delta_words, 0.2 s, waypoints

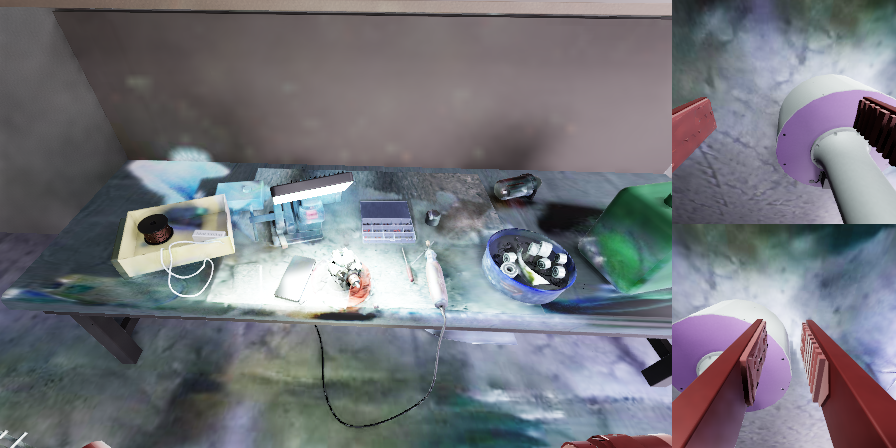R 241 675 34, 0 100 -7, 100 0 0, 22. L -238 676 34, -1 100 -7, 100 1 0, 92. Base. Head 0 44. Camera 772, 0 69 72, 100 0 0

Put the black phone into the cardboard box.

R right 0 tipaway 0 close 1 L right 0 B510499500
